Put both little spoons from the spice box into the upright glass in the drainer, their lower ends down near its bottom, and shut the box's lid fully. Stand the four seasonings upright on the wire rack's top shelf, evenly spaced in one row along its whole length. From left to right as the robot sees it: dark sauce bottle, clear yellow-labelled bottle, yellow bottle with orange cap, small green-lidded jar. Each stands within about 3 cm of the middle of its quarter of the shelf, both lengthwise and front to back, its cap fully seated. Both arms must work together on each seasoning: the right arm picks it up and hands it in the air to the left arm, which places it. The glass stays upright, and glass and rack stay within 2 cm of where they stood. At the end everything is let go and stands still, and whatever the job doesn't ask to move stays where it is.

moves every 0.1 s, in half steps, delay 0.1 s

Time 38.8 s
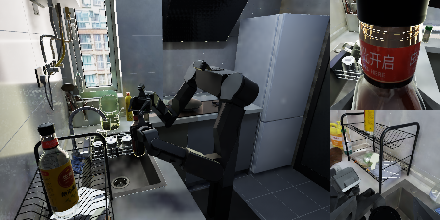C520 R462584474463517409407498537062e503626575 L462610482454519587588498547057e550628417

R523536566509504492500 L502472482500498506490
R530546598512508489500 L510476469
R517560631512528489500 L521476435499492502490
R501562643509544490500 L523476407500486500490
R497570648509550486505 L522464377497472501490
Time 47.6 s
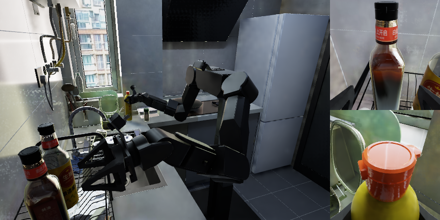C520 R424616630417529548551501586051e537627604 L457566332412516456455499589073e561598382

R571390468507472504490 L571500581495524503500
R588396452505462504490 L558508609495534503500
R580426418510458503490 L533534628494540500500
R559450393508458502490 L514542635495544503500
R540482368504456501490 L505550636497544501500
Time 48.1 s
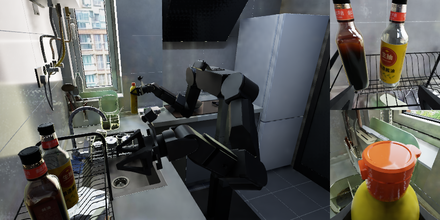C520 R438597614406527521522502597051e549623612 L470569355403515482481500598073e577607384

R531494363504460501490 L503554635499544502500
R528514353501458496490 L500556640501546503506
R527518349501456496490 L500560639500546500506
R527514355503458497490 L499562642501546498505
R525512355501458498490 L500566647503548497500
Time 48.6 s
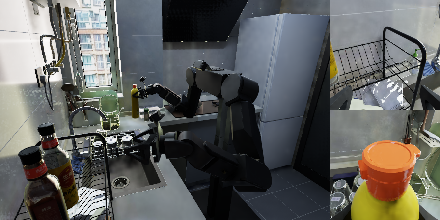C520 R445594579404525486485499599051e551624611 L471579387403512520520502598078e583613389

R524508352499456497490e468518475 L499566649503550499500
R522500352498456499490 L500566645503548499500
R519496355497458501490 L501564643505548497500
R521502355500458500490 L501566643503548497500
R521504354498456499490 L498566638504546495500
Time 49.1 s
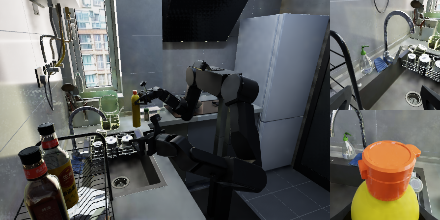C520 R451596543417527452449499586051e541627605 L473592421419511558559503581079e580618393

R521504354498456499490 L498560633505544497500
R516508356499458497490 L495544620504540499505
R514512356499460496490 L493540607503536499505
R512514355499460496490 L494534586501528498500
R514512356499458496490 L492528571503522499500
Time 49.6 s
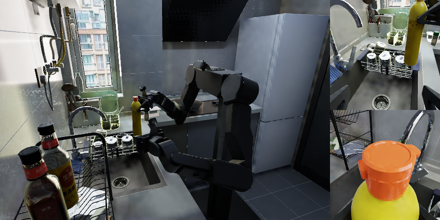C520 R457595506441525424421498561051e524630593 L474604449444510582583501556083e571622399

R509514371502462494490 L494520551501516498500
R505514384501468496490 L493516536501510498500
R504514407501476496490 L495508522500506500500
R501514423502480494490 L495506515
R500512448502486494490 L496502513
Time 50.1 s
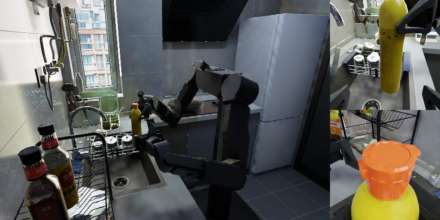C520 R462596478466526409406498535051e509630578 L474607456452509587588500548083e566623401

R494510467501492496490 L496502513
R495508484 L496502513
R494508492 L496502513
R495506494 L495502509
R497506495 L497502503
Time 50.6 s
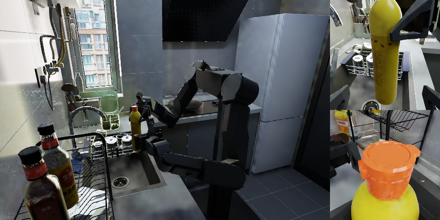C520 R462597473471526408404499530051e506629574 L474607458453509588588500547083e565623402

R497506495
R497506495
R497504495
hold
hold
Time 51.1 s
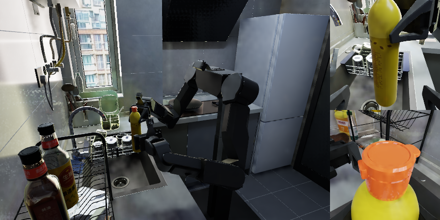C520 R462597472472527408404500529051e506629573 L473607458453509588588500547083e565623402

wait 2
L494504511
L489506522
L477512547
L465516564
L462512574
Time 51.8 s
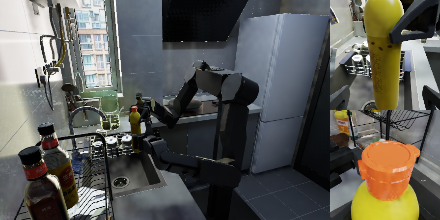C520 R462597472472527408404500529051e506629573 L470610464453510587588501548083e561625406

L465508571
L469506557
L474504550
L481502534
L490500520
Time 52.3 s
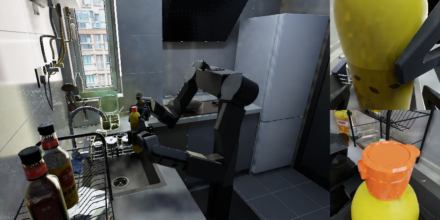C520 R462597472472527408404500529051e505629573 L462612479453509588588501547083e553630418

L494502505500500500460
L496502499500500500460
L498502499498500499460
L500500500500500500460
L502498501500500500460
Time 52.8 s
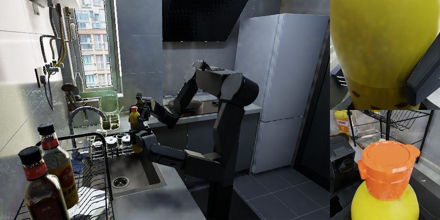C520 R462597472472527408404500529051e505629573 L460612481453509588588500547050e551630419

L502500501500500500460
L502498501500500500460
R499500502500500500535
R501498503500500500535
R501498504500500500531
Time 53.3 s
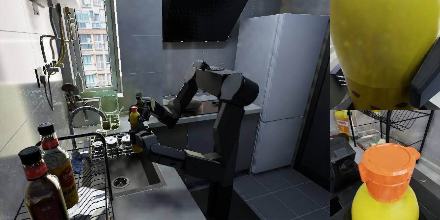C520 R462597472472526408404500529064e505629573 L461613481453510588588500547050e551630419

R503504505500500500511 L501496498
R505504516 L499496497
R509506530 L501496498
R517506564503504499500 L507496485
R522514595505506497500 L514494475
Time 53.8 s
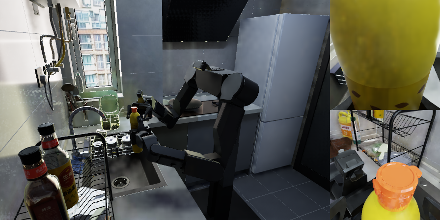C520 R463593474473523407404499528085e507629575 L461613481453510588588500547050e552630418

R530534623508526496500 L521480440500492500490
R530542636507546498500 L525470407497482501490
R547548635504550495500 L516448377497466503490
R546548634506554495500 L506432368499454502490
R542544633505556497500 L506416370500452506490
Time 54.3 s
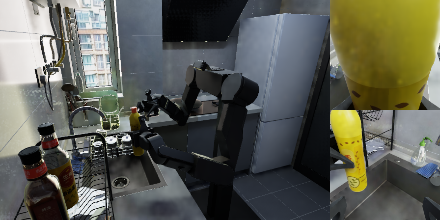C520 R468600503445526421418500557085e532632593 L462606462439511579579498561050e559628411

R543544629504556495500 L509412373498454508490
R543548629502556492495 L510418371498454506490
R541546628500558494495 L508418368499452504490
R540550630502558492495e667474476 L508420370497452503490
R541550628501558490500 L507416372496452505490
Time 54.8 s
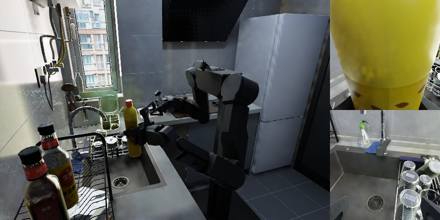C520 R474609536413527459457499590079e571631597 L462588430412511546546497589050e567626404

R537548634501560490500 L504410369496452505490
R540550630503558490500 L503398367495452509490
R540550632503558490500 L501398366493450508490
R540556632501560490500 L498406367496450505490
R539560636504560489500 L470418377496456505490
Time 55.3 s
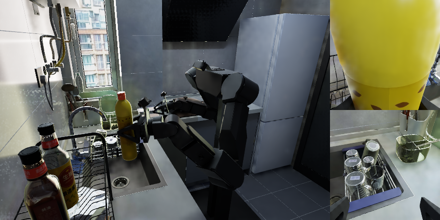C520 R482616568404528508509502600078e597626584 L461571398401512504504499600050e563621400

R540562632500558487500 L440432378498460506490
R531564634502556488494 L399470401502470501490
R521564633501554490494 L370498433503480497490
R493564609500538494500e460522514 L360520460504488495490
R473564590501524496500e451518535 L366522466504490495490
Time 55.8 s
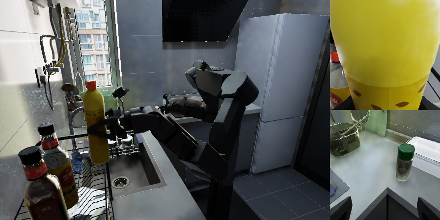C520 R488628599421533551555502583072e600628574 L442559374403507475475501597050e546610396

R464558566504510493500 L402536467504492495490
R464548554504506495500 L427546473503494497490
R476536534 L463566484501496496490
R487526527502502494500 L483574495
R496514518 L498560499
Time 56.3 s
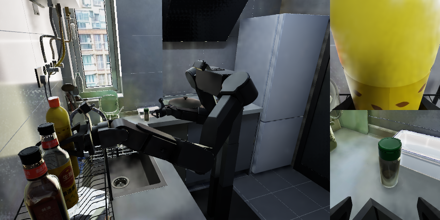C520 R481639611426534558562502579072e591632579 L423569368405507470469500595050e534604399

R496506511 L500556500
R501504511 L497544501
R501504511 L497532501
R501502511 L499516502
R501502511 L499508502
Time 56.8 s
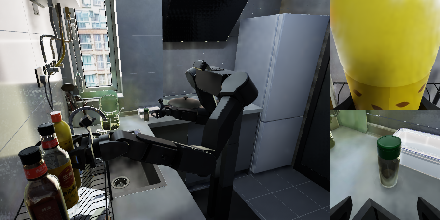C520 R480640612426534558562502579072e591632579 L423579368405508469469500595050e537607400

R502502507 L501506503501500498519
R503504505 L501506503501500498519
R501502503 L501504503500500500518
L501506503
L499506502
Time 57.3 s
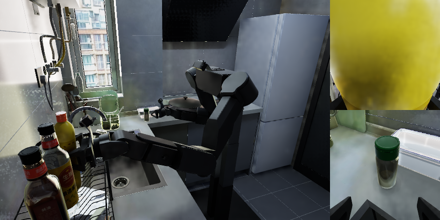C520 R480640613426535558562501579072e590632580 L423578368405508470469500595067e537607400

L500504500
L500506500
L501504498
L500506500
L500504500
L500504500
L500504500
hold
L500504500
L501504498
R494508506 L508502502
R485516514 L515500505
R465540531 L536494513
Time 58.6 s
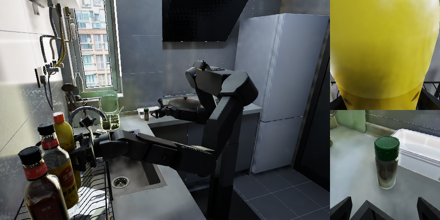C520 R480641613426535558562500579072e589632581 L423579369405509470470500595067e537608401

R446554544 L552484514
R438558550 L565476514
R442554551 L565472512
R448544544 L560470504
R452534539 L550472501
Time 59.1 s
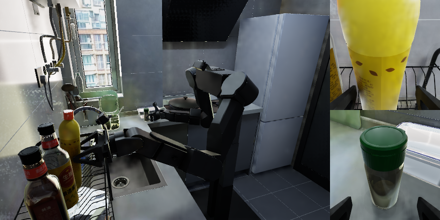C520 R468651624426534558561500579072e579634586 L434579375405510471471500596067e544615402

R464522526 L536478499
R476516516 L527484496
R486508504500500500460 L516488490
R492502499499500502460 L512488487
R492498498499500502460 L510490488
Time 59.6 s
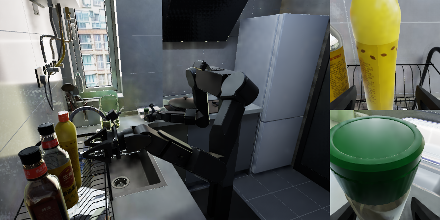C520 R462656629427535558562499578050e572635589 L439577376405509471471500596067e548617402

R493498496499500502460 L510490488
R493498496499500502460 L508490488
R493498496497500501460 L508490488
R495498496 L507492492
R497498497 L503494497
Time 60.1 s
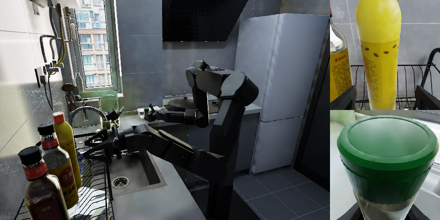C520 R462656629427535558562499578041e572635589 L440577375405509470470500595067e548617402

hold
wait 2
R499486496 L513498504500502500500
R501472492 L527494508
R507436471501490503490 L560492523498508499500
R513408452503482503490 L582490541499516497500
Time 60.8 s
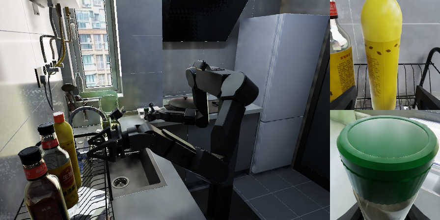C520 R462653628427537557562501578041e573634590 L444576376404509472472499596067e552618401

R525394422507466504490 L585498569497530495500
R533398397506454502490 L574506597496544492500
R528422377504444501490 L552526613495550488500
R514440368505440504490 L535538616496552486500
R509470366504438501490 L523546619495554484500
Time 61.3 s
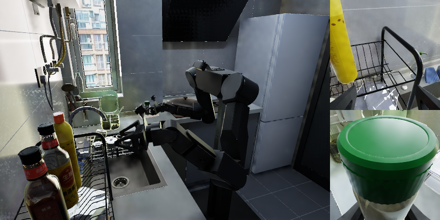C520 R465633604411535529531502595041e583628597 L460579398402517508508499600067e567621399

R505482365503436499490 L522552624493558481500
R507492372505438497490 L523556627491558481500
R505492372504438499490 L522558622489556482500
R507496370503438499490 L522556624489556482500
R506496370503438499490 L519554619488556484500
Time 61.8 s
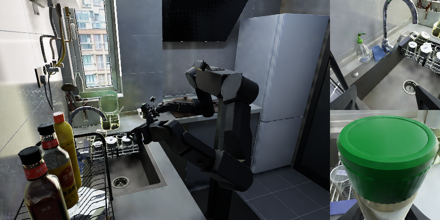C520 R464629570409534477476501597041e579620609 L468590429422532553556501583067e569618395

R501494370503438499490 L512542607489552488500
R493488370502438501490 L508536593488544490500
R492492374502440501490e386504516 L505530577492536491500
R493498376502440501490e377508503 L503522570495530494500
R493498376500440500490 L497514549495520496500
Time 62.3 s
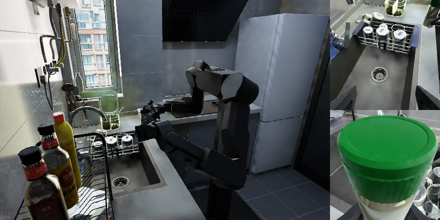C520 R465626536436534431427500568041e557618616 L474601452451544575584501555067e562615394

R492502380503440499490 L495508534497514497500
R490502379503442499490 L494502519500508500500
R489502377503442499490 L491500514
R489504377503442499490 L493500510
R487504374501442498490 L493500510e489492496
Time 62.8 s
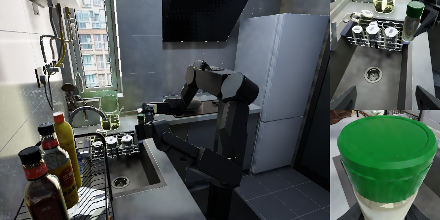C520 R466623505482534408402498519041e522619608 L475602456457546578588501548067e558614394

R489506383501448496490 L493498510e489490494
R487508395504456495490 L494500506
R490508419504466495490 L494498500
R491510430501472496490
R496512455501482496490
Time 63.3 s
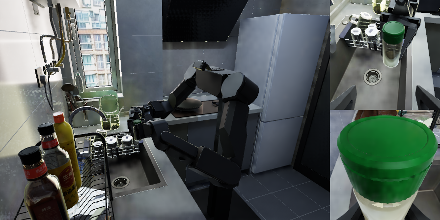C520 R465622480522535409403498476041e494615587 L474602458458546579588500547067e557614394

R493510468503490497490
R500510487503494497490
R501506492
R504504495
R506504495
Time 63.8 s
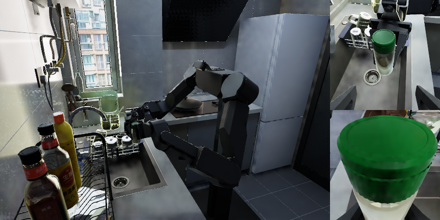C520 R464623475528535411405500470041e488613580 L474602458458546579588500547067e557613394

R504504495
R504504495
R504502495
R503502497
hold
hold
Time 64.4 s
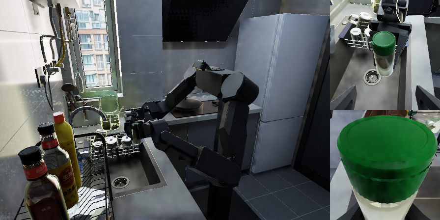C520 R464623475529535411405500469041e488613579 L474602458458546579588500547067e556614395

hold
L495506509
L489510522
L474522550
L463528576
L461530588505504497500
L464532581
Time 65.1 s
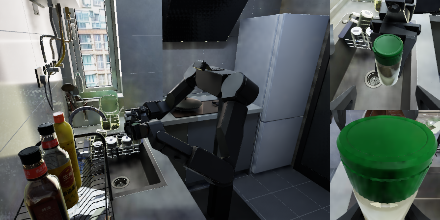C520 R464623475529535411405500469041e488613579 L468607466457547577588501548067e552617400

L467528565
L472526560
L482518543
L490510530
L495502515502502501460
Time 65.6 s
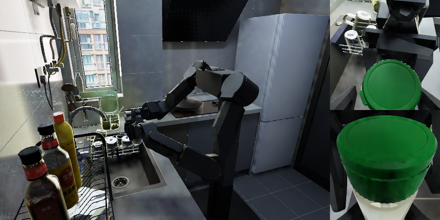C520 R464623475529535411405500469041e488613579 L461614478458547578588500548067e545621410

L498500512502502501460
L501498511502502501460
L498494508502500501460
L498494508502500501460
L498494508502500501460
